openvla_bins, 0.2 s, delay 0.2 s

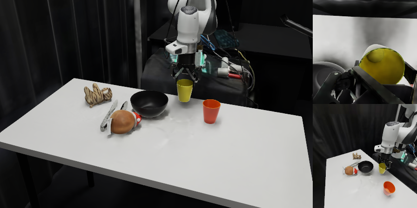R 132 -87 1417, 0 86 50, 95 16 -27, 77. Camera 756, 1 -86 -51

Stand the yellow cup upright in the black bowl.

108 122 116 128 128 128 112
